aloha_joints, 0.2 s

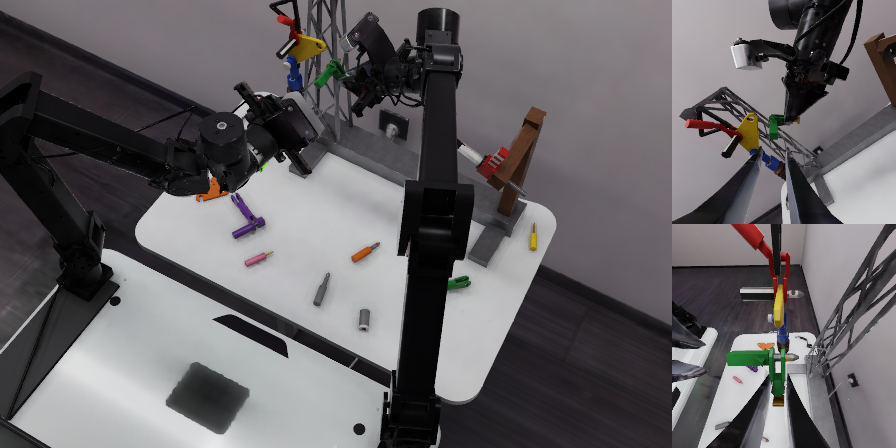R joints 25 120 123 -55 -50 -45, 413 22 338, 4 87 -50, 100 -4 0, 15. L joints -57 78 43 38 -48 45, 326 50 351, 99 -16 -1, -12 -72 -68, 26. Camera -399 -397 1233, 51 27 -82, 48 -88 0
[-1.000, 1.363, 0.751, 0.663, -0.844, 0.792, 0.30, 0.428, 2.099, 2.151, -0.961, -0.880, -0.794, 0.17]

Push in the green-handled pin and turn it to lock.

[-0.999, 1.408, 0.800, 0.670, -0.904, 0.823, 0.30, 0.428, 2.092, 2.139, -0.931, -0.891, -0.782, 0.00]
